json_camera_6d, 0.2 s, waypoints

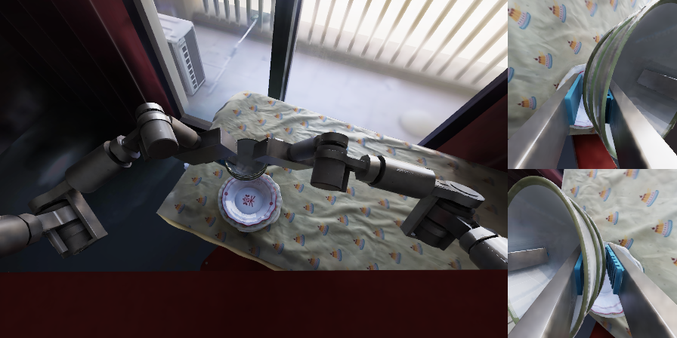R 30 -23 684, -40 9 91, 91 20 37, 20. L -77 -22 681, 40 27 88, 91 -19 -36, 20. Base. Head 0 62. Camera 749, 1 -47 -89
{"right": {"position": [0.030, -0.023, 0.684], "rotation": [0.149, -0.975, 0.164, 0.905, 0.201, 0.374], "gripper": 0.020}, "left": {"position": [-0.077, -0.022, 0.681], "rotation": [-0.071, -0.945, 0.320, 0.912, -0.191, -0.363], "gripper": 0.020}, "base": [0.000, 0.000, 0.000], "head": [0.000, 1.083]}

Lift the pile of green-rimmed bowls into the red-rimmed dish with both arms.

{"right": {"position": [0.032, -0.013, 0.683], "rotation": [0.148, -0.976, 0.163, 0.906, 0.200, 0.374], "gripper": 0.000}, "left": {"position": [-0.075, -0.012, 0.681], "rotation": [-0.072, -0.945, 0.319, 0.912, -0.191, -0.362], "gripper": 0.000}, "base": [0.000, 0.000, 0.000], "head": [0.000, 1.082]}
